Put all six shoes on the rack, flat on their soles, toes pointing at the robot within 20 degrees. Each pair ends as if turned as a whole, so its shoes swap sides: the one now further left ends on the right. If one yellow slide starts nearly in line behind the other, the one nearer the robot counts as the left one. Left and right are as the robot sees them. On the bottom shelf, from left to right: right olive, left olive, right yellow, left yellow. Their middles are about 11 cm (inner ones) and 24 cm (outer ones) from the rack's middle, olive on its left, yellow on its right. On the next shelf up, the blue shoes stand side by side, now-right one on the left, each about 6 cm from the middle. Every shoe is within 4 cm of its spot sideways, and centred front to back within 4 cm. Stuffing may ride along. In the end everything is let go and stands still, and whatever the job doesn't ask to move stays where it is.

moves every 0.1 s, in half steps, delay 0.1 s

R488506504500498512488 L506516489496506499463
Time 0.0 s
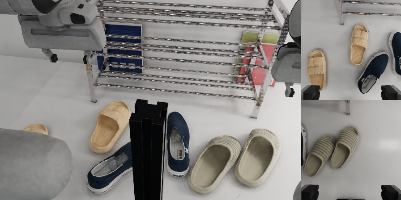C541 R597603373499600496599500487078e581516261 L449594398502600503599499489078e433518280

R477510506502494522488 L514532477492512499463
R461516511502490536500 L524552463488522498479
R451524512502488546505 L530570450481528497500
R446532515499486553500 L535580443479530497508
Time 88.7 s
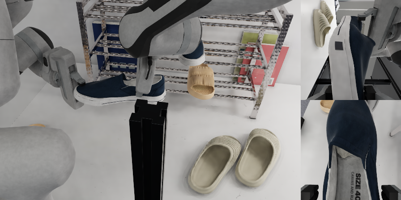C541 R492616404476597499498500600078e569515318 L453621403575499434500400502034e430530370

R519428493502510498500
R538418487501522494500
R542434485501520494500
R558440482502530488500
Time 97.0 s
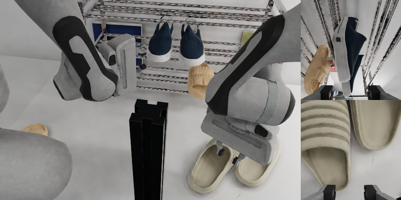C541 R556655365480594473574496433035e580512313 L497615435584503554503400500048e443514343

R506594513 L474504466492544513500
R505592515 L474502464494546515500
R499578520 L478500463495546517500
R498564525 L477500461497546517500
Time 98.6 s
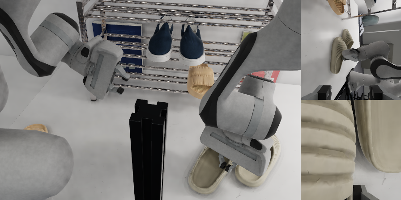C541 R557669368480594473574496433006e576519329 L482620405582539458536408484048e439514343

R500508502 L511496504506510501500
R500508502 L511496506504506499500
R500508502 L512496508504504499500
R500508502 L512496508504504499500
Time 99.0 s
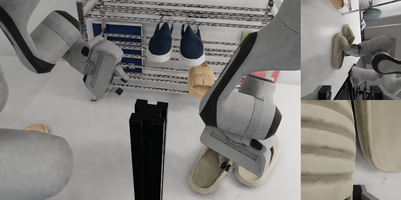C541 R557669368480594473574496433006e576519329 L483620405580540456536408483048e439514343

R490480502 L510498509
R478452502 L507498505
R478450500 L503500504
R473434507498484500494
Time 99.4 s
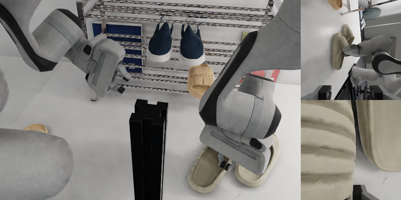C541 R556668369479594473574497433006e576518328 L484619406580541455536409481048e439514344

R473422511500468498494
R474418516500456498494
R479420518502450498494
R483426517502448498494
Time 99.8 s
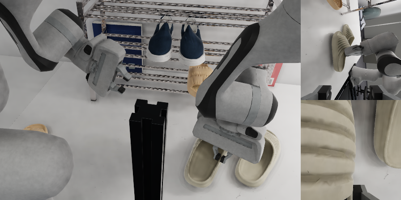C541 R552661372483594469585498448006e577516324 L484619406580541455536409481048e439514344

R487432516502444498494
R489436516502442498494
R491438518501442496494
R491438518501442496494
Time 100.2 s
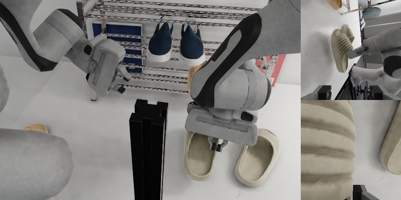C541 R549655377491594466596499473006e577516322 L484619406580541455536409481048e439514344

R491436518501442496494
R491436518501440496494
R493434517501440494494
R493434519501440494494
